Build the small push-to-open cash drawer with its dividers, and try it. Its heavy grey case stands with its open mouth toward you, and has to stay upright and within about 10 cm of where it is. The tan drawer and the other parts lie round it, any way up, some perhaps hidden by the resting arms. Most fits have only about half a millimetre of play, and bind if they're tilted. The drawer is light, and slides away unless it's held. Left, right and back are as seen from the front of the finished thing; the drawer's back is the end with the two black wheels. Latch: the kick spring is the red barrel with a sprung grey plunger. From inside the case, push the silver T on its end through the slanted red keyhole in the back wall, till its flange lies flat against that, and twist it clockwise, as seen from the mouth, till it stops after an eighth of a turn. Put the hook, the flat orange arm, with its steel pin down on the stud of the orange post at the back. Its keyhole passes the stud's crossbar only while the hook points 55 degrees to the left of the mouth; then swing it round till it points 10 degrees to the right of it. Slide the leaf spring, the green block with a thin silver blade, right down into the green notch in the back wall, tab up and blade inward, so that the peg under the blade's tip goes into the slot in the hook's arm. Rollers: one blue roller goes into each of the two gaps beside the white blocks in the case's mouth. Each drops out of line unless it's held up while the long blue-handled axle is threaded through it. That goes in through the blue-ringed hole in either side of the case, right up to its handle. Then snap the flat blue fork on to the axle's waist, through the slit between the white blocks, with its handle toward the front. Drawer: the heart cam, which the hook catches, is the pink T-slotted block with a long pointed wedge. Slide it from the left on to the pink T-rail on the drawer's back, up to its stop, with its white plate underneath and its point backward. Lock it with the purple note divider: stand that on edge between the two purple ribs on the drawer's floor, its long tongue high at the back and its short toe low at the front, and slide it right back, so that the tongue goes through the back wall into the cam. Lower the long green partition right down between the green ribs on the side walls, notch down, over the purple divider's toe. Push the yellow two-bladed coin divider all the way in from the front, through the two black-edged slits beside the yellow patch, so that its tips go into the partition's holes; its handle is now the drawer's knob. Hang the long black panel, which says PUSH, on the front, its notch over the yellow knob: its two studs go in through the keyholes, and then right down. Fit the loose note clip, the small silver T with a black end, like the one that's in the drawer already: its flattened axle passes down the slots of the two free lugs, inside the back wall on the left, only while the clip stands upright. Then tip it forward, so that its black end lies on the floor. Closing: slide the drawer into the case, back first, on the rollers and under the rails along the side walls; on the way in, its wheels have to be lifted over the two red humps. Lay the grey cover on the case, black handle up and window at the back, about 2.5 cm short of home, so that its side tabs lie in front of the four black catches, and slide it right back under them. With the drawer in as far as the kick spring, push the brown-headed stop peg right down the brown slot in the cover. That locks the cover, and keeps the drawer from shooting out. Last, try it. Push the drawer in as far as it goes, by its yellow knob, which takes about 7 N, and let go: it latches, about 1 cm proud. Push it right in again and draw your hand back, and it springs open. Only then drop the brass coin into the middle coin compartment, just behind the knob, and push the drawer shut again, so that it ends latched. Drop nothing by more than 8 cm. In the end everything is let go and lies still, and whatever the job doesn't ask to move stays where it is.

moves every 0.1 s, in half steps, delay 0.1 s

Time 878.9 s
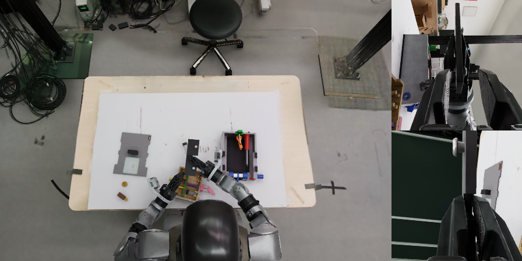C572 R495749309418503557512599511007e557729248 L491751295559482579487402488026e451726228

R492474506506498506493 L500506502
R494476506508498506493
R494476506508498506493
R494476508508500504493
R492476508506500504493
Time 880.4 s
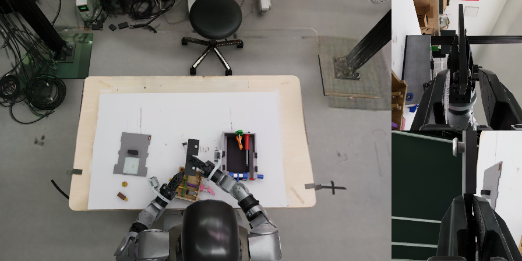C572 R495749309418503557512599511007e557729248 L491752296559483579487402489026e452726228

R494476506506498504493
R492476506506498504493
R492474506508500506493
R494474508508500506493
R494474508508500506493
R494476506506498504493
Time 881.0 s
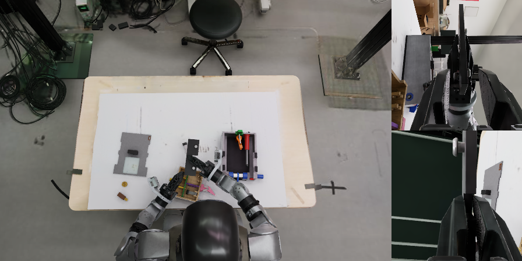C572 R495749309418503557512599511007e557729248 L491752296559483579487402489026e452726228

R494476506506498504493
R492476506506500504493 L506500508
R492474508508500504493 L511498516
R494476508508500504493 L513498517
R494476506506500506493 L513500513500502502500
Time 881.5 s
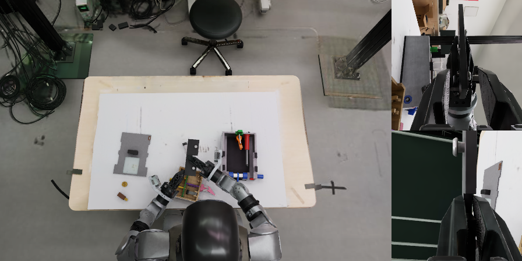C572 R495749309418504557512599511007e557729248 L492752297559483579487402488026e453727229

R494476506506500506493 L511500512e522512497
R494476506506500506493 L510500510e524512495
R494476506508498506493 L502500506
R494476506508498506493 L500502506
R494478506506500504493 L506500508
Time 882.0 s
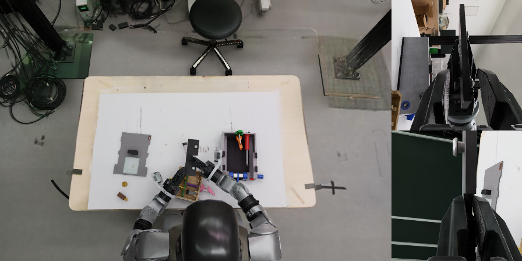C572 R495749309418503557511599511007e557729248 L494751300559483579487402488026e456729230

R492476508506500504493 L506498510
R492474508506500504493 L504498506
R492474508508498504493 Le512504495
R492472506508498506493 Le512504495
R492474506508498506493
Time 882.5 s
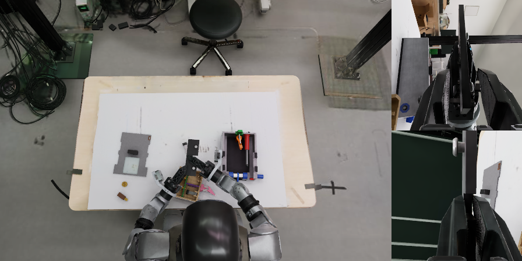C572 R495750309418504557512599511007e557729248 L495751301559483579487402488026e457729230

R494474506506500506493
R494476506506500504493
R494476508506500504493
R494476508508498504493
R494476508508498504493
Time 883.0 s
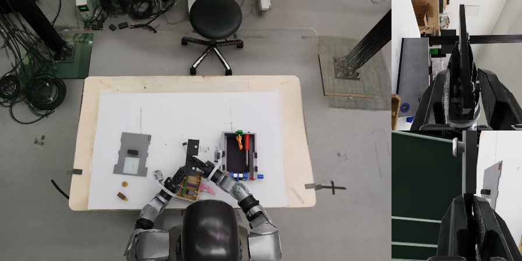C572 R495749309418504557512599511007e557729248 L495751301559483579488401488026e458730230

R492476506508498506493
R492474506506500506493
R494476508506500504493
R492474508506500504493
R494474506508500506493
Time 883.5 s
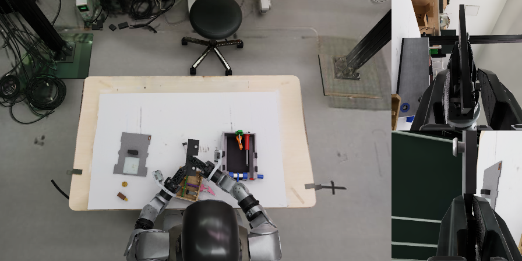C572 R495750309418504557512599511007e557729248 L495751301559483579488401488026e458730230

R494474506508498506493
R494474506508498506493
R494476506506500504493
R492476508506500504493
R492476508506500504493 L500500500500500500474
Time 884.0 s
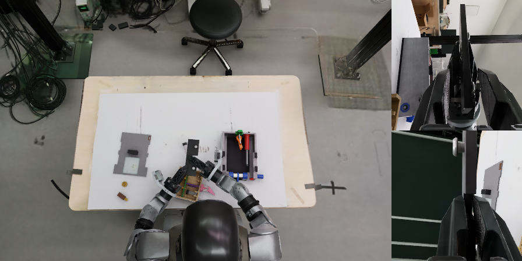C572 R495749309418503557512599511007e557729248 L495751301559483579488401488026e458730230

R494476508508500504493 L500500500500500500474
R494476508508500506493 L500500500500500500487
R494474508508500506493 L500500500500500500494
R494476508506500506493 L500500500500500498494
R494474508506500506493 L500498500500500498494
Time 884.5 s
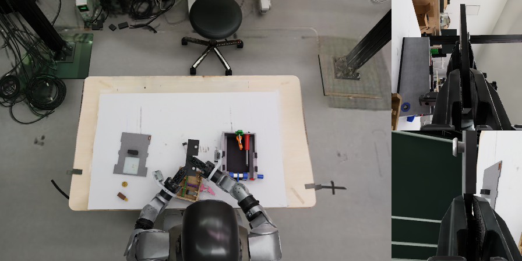C572 R495750309418503557512599511007e557729248 L495751301560484579488401489007e458730230

R494474508506500506493
R492474508506500506493
R494474508506500506493
R494474508506500506493
R494474508506500506493
R494474508506500506493
R494474508506500506493
R494476508506500506493
R494478506506500506493
R496482506506500504493
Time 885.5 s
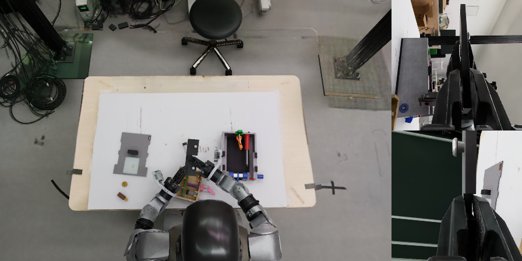C572 R495749309418503557512599512007e557729248 L495751301559483579487402488007e458730230

R496482506504500504493
R496482506504500504493
R496482506504500504493 L502504498
R496484506504500506493 L502504498
R496484504504500506493 L502504498
R496484504504500506493 L502504498
R496484506504500506493 L500504498
R496484506504500504493 L500504498
R496484504504500504493
R496484506504500504493
R496484506504500506493 L500504500
R496484504504500506493 L500504500
R496484504504500506493
R496484504504500506493
R496484504504500504493
R496484504504500506514
R496484504504500506508
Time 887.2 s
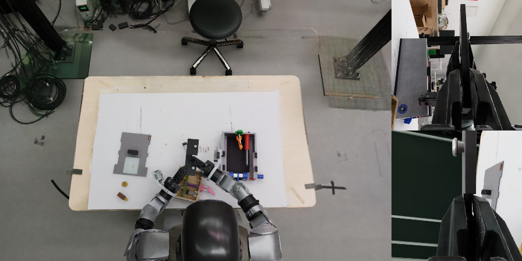C572 R495749309418503557512598512008e557729248 L495751302559482579486402488007e458730230

R496486504504500504500
R498488504
R498488504
R496488504
R498488504
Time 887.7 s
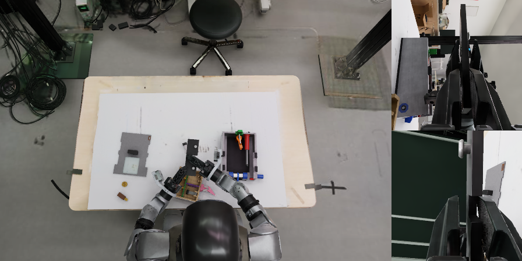C572 R494748309418502557512599513016e557729248 L495751301559483579486402489007e458730230

R498488504
R510490496
R519492487
R527494481502500502500
R529494479 L494500504
R527494479 L492498504
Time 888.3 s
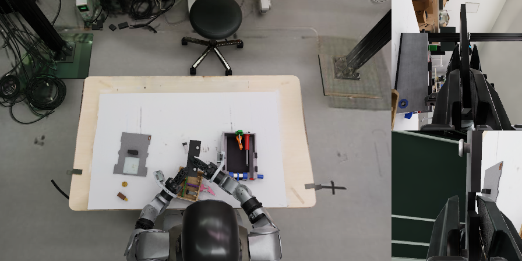C572 R499748307418502557512598513015e560729246 L496751301561483578487401489007e458730230

R523496481500500502500 L494498502
R519496483 L494498502
R512496491 L494498502
R510496492 L494498504
R512498491 L494498504
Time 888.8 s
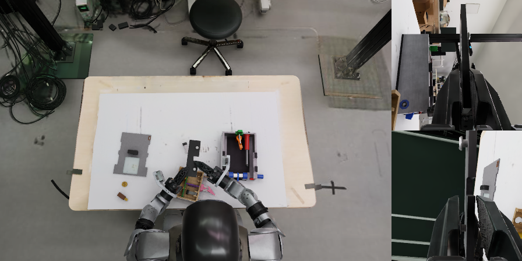C572 R502748304418502557512598513015e563728242 L496751301561483578487401489007e458730230

R515498487500498500500 L494498504
R516500489 L494498504
R514500489 L496496504
R510500494 L496496504
R506498496 L496496504
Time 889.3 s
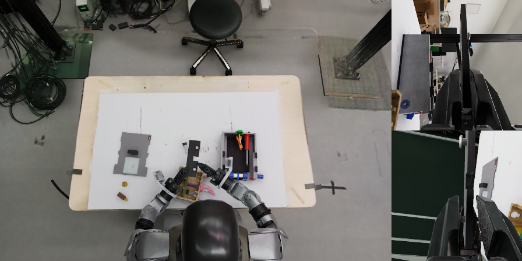C572 R505749302418503556512598513015e565728241 L496752301560484578487401490007e458730230

R504498498 L496496502
R504498498 L496496502
R504498498 L496496502
R504498498 L496496502
R504498498 L496496504
R504500498 L496496502
R504500498 L496498502
R502502498 L498496502
R502506498 L502494500
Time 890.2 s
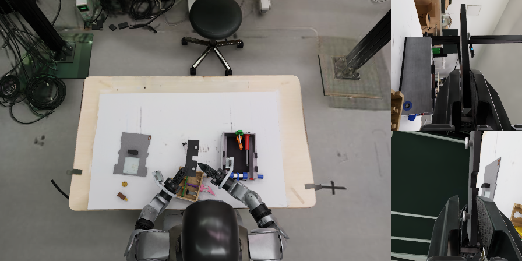C572 R505747302417501556511598514015e565728241 L495752301560485579488401490007e458729230

R502506498 L502492502
R502508498 L502490502
R502508498 L502490502
R514502501492500492485 L474486495505502512494
R526498505485500487485 L445480489507502528494
R524498503485500489500 L449478490507502526494
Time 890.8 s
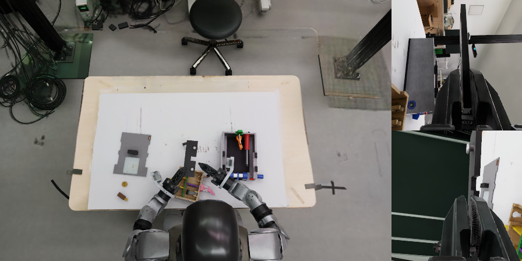C572 R506747302417504556513598512002e566727241 L492753300560489579494401490007e456728229

R507492522481500483500 L460476494509502526494
R496492542475498475500 L456478492510502532494
R494496548469496469500e482502545 L451484486510502542494
R494506540466496468500e472504545 L457482488510502542494
R495516530464496468500 L463486490510502544493
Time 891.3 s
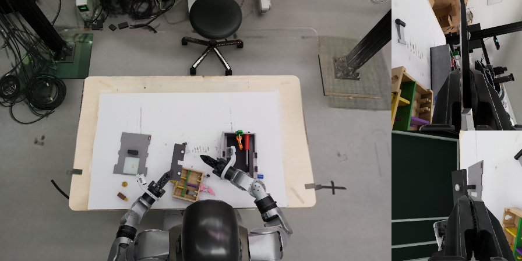C572 R506745309419526552529596497000e567726247 L480751297563503578520403487007e447721223

R499522526466496466500 L465486490512502545494
R495524514465494470500 L468488492512502545494
R494526506465492470500 L471490489512502545494
R502530504466492466500 L476492491512502545493e495480476
R498530496466490468500 L480494491512502545494
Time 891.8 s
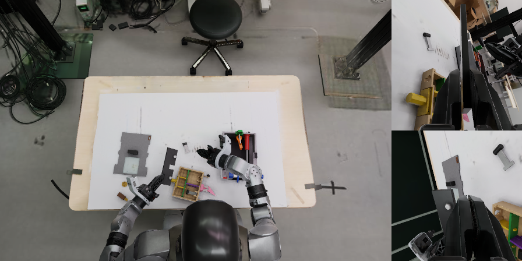C572 R503748314426555539550583476000e556727256 L473751293559521578551416483007e443715218

R497534488466488466500 L482496491512502547494
R495534482466486468500 L485498489510504548493
R493536474468484467500 L489500488510504548494
R492536468468482467500 L496500490510504548493
R490538462470480467500 L500504490510502548493
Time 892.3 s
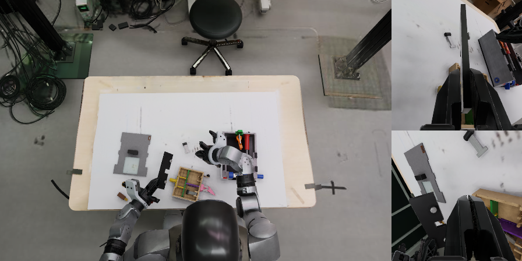C572 R502754311440578517570562464000e545724264 L469753290551536578577439479007e442711213

R490538460470480467500 L506506490510504548494
R492542454472478467500 L511510487510504548493
R494546448472478465500e459482514 L519512485510504548493
R498548448476478467500e460488506 L525514487508504542493
R502546454481480471500 L529512489508504536493
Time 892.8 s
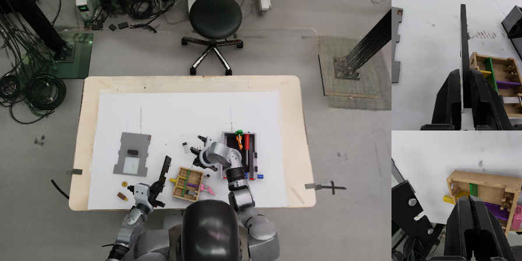C572 R499762302456590492585538465000e540721268 L470756287536548580593471476007e444710210

R510542463487484475500 L530512491505504528494
R502534466489486480500 L526510493503504522494
R499528476495488486500 L520514495501504514494
R497524484498490490500 L516514495500504510493
R497520488500492492500 L512516495500504506493
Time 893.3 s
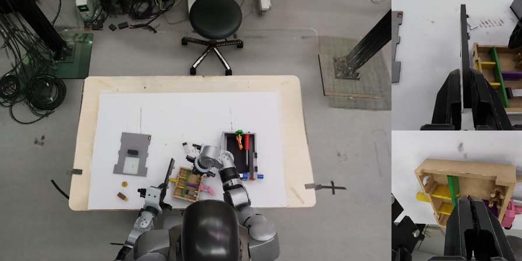C572 R500770295468593480592525468000e536720268 L475759286528551581596489474007e447712209

R500516492500494492500 L508516496500502506494
R502514494500494492500 L508512498
R502514492500494492500 L508510498
R502514494500494492500 L510510498502504504493
R502514494500496494500 L510510498
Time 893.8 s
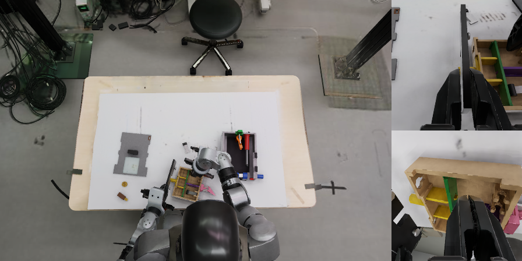C572 R499773294470593479593523470000e536719269 L476762285527552581596492474007e448714209

R502510494500496494500 L508506498
R504506498500496494500 L506502498
R504504498500496494500 L506498498
R504504498500496494500 L506498500
R506502500502496494500 L506498500
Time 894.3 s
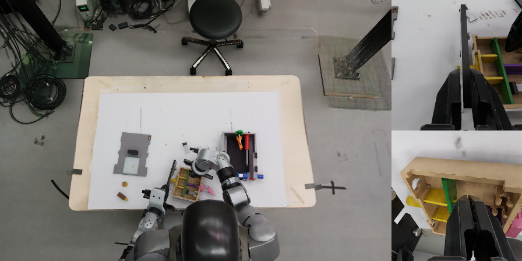C572 R499774293471593478593522470000e536719269 L476763285526552581596493473007e449715209

R506502500502496494500 L504498500
R504500502502496496500 L506498500
R504502500502496496500 L504498500
R504502498502496496500 L504498500
R506502498502496494500 L506498498
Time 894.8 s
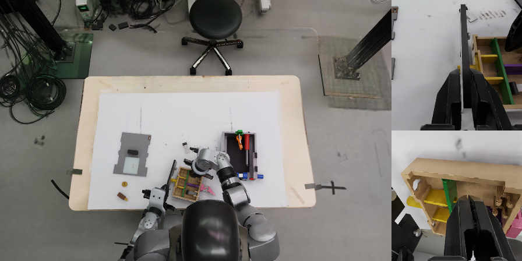C572 R499774293471593479593522470000e536719269 L476763285526552581596493473007e449715209

R504502498500496494500 L504498500
R504502498500496496500 L504498500
R502502498500496496500 L506498500
R502500500502496496500 L504498498
R504502500502496496500 L504498498
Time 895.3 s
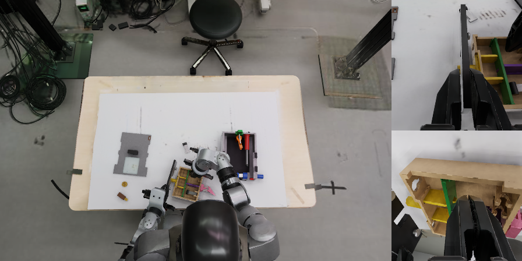C572 R499774293471593478593522470000e536719269 L476763285526552581596493473007e449715209

R504502500502496496500 L504498498
R504502498500496496500 L504498498
R504502498500496494500 L504500498
R506502498500496494500 L504498500
R506502500502496494500 L504498500
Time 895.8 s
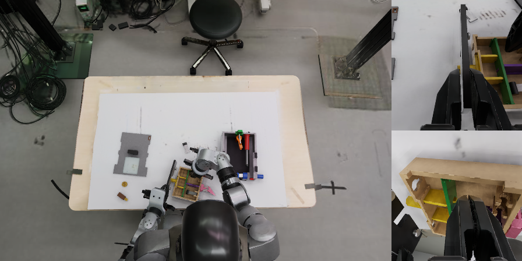C572 R499774293471593478593522470000e536719269 L476763285526551582596493473007e449715209

R504500500502496496500 L504500500
R504500500502496496500 L504500500
R504502498500496496500 L504500500
R504502498500496496500 L504500500
R504502496500496496500 L504498500
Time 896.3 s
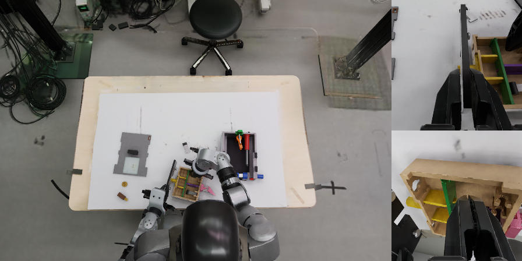C572 R499774293471593478593521470000e536719269 L476763285527551582596493473007e449715209

R504500500502494496500
R504500500502494496500
R504502498500496496500
R504502500500496496500
R504502500502496496500
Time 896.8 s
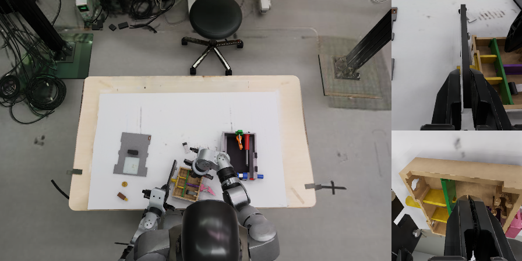C572 R499774293471593478593522470000e536719269 L477763285527551581596493473007e449715209

R504500500502496494500
R504500500502496494500
R502502498500496496500
hold
R502502498500496496500
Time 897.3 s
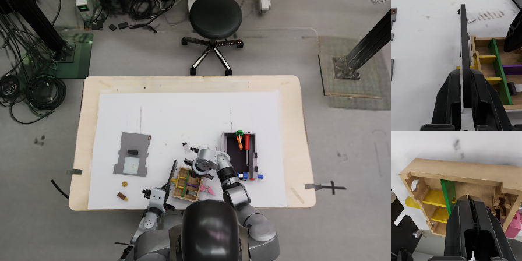C572 R499774293471593478593522470000e536719269 L477763285527551581596493472007e449715209

R504500500502496494500
R504500500502496494500
R504500502502496496500
R502502498502496496500
R502502498502496496500
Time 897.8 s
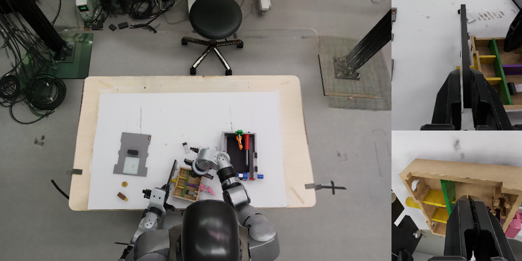C572 R499774293471593478593522470000e536719269 L477763285527551581596493472007e449715209

R504502498502496496500
R502502498500496496500
R506508492500490494500
R507516488500486492500
R510514490502486492500
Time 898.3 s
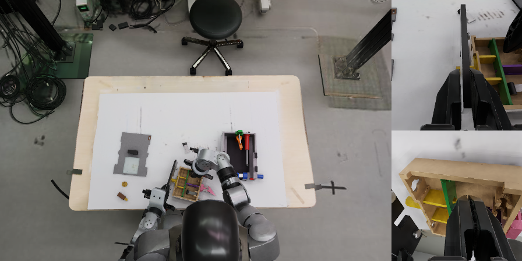C572 R499775293471593478593522471000e536719269 L477763285527551581596493472007e449715209

R512514493502492492500
R510516498502494494500
R508514498500496494500
R514514493500496494500
R516512493500496494500
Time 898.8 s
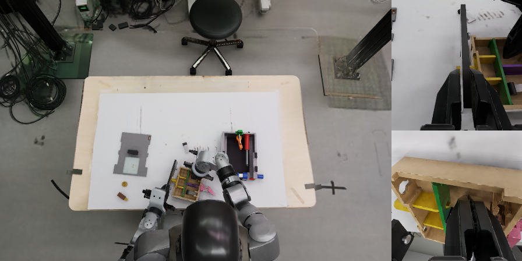C572 R499777292473594477594521474000e536718270 L477763285527551581596493472007e449715209

R516514493502496494500
R518514493500496494500
R516512493500498494500
R516512491498498492500
R516512491498498490500
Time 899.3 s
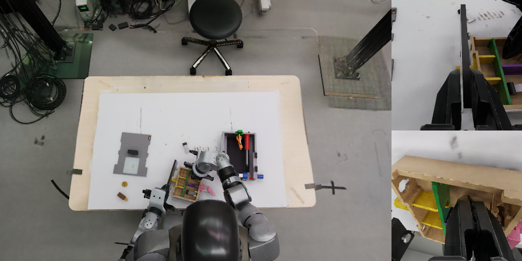C572 R499777292471593478594524475000e536718270 L477763285527551581596493472007e449715209

R516512491498498490500
R516510491498498490500
R514510491498498492500
R514510493498498492500
R514512491498498492500
R514512491498498492500
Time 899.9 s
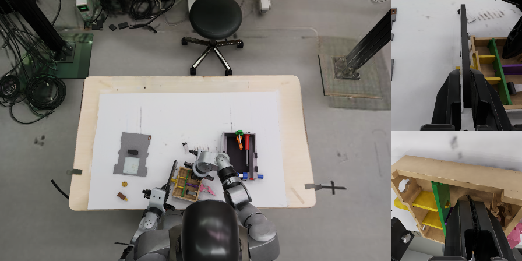C572 R499777292471593478594524475000e536719270 L477763285527551581596493472007e449715209

R516512491498498490500
R516512491498498490500
R516512491498498490500
R514510491498498492500 L502504496500498500494
R516512491498498492500 L502508494500496500493
R514510493498498492500 L502508496
R514510491498498492500 L502510496500496500494
R516512491498498490500 L502510496500494500493
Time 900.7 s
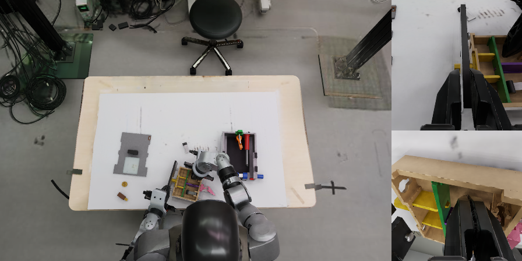C572 R499777292471593478594524475000e536719270 L477764284526551582596493473007e450715209

R514510491498498492500 L502508496
R514510491498498492500 L502504498
R514510491498498492500
R514512491498498490500
R514512491498498490500
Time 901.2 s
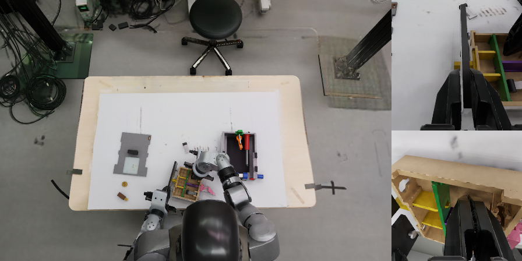C572 R499777292471593478594524475000e536719270 L478765284525551582597493475007e451716208

R516512493498498490500
R516510493498498490500
R516512491498498490500
R516510491498498492500
R516510493498498492500
R514510491498498492500
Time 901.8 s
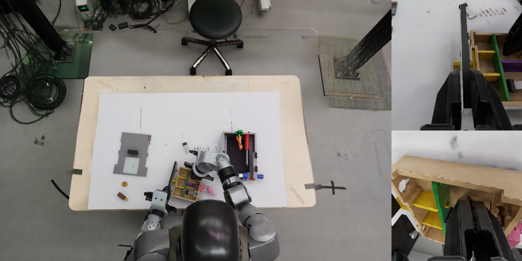C572 R499777292471593478594524475000e536719270 L478765284524551582597493476007e451716208

R514512491498498490500
R514512491498498490500
R516512491498498492500
R516512493498498490500 L500504500
R514510491498498492500 L500510500
R516512491498498490500 L500514500
R514510491498498492500 L502514500
